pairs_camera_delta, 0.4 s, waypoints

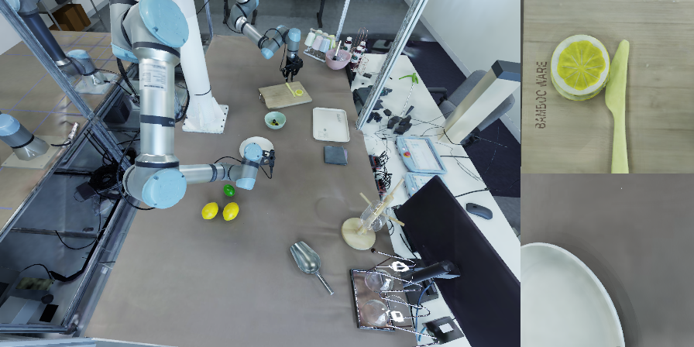R -25 -60 1231, 2 10 99, -4 99 -10, 4. L 211 -682 1620, 0 57 82, -95 26 -19, 35. Camera 997, 1 -58 -81

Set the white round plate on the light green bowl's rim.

R: position x=+1 y=-61 z=-85 rotation rx=+0.1 ry=+0.0 rz=-0.1 grip=-4 | L: position x=+0 y=+0 z=+0 grip=-1
